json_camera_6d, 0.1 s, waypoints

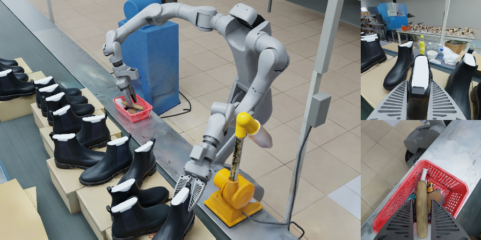R -273 -100 2318, 27 85 46, -31 53 -79, 43. L 7 298 1414, -41 83 -37, -88 -27 39, 54. Camera 1312, 0 -83 -56
{"right": {"position": [-0.273, -0.100, 2.318], "rotation": [0.909, -0.074, -0.410, -0.313, 0.529, -0.789], "gripper": 0.043}, "left": {"position": [0.007, 0.298, 1.414], "rotation": [-0.224, -0.486, -0.845, -0.882, -0.267, 0.387], "gripper": 0.054}}

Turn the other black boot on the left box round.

{"right": {"position": [-0.273, -0.100, 2.319], "rotation": [0.911, -0.072, -0.407, -0.310, 0.533, -0.787], "gripper": 0.044}, "left": {"position": [0.004, 0.295, 1.413], "rotation": [-0.223, -0.498, -0.838, -0.881, -0.265, 0.392], "gripper": 0.013}}
